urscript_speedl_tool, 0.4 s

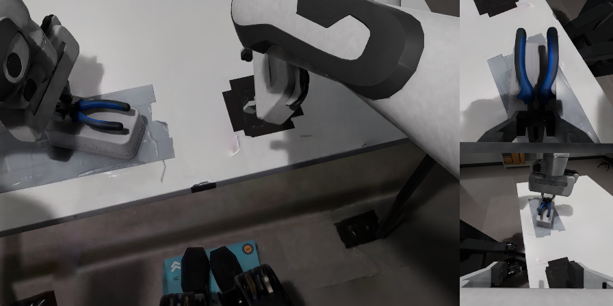R 29 604 449, -47 88 -1, -3 0 100, 78. L -291 747 496, 17 99 -4, -20 -1 -98, 21. Camera 837, 0 88 47, 100 0 0

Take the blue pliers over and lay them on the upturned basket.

speedl(in_tool([0.001, 0.001, 0.000, 0.00, 0.00, 0.00]), a=5) # right
rq_move(1) # right
speedl(in_tool([-0.004, 0.000, 0.024, 0.00, -0.01, 0.00]), a=5) # left
rq_move(255) # left
